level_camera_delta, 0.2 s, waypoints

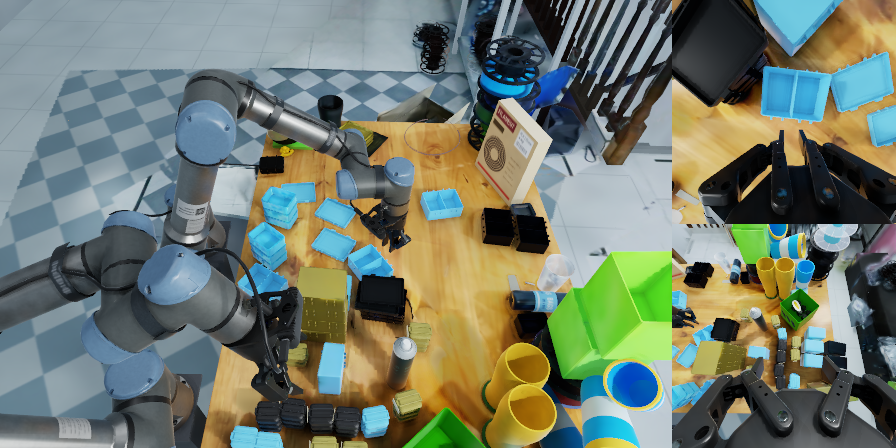R -59 730 305, 48 88 -2, -2 -1 -100, 88. L 158 1067 815, 0 100 0, -64 0 77, 25. Camera 1159, 0 77 64, 100 0 0

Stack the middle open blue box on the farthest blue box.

L462504477500516500499
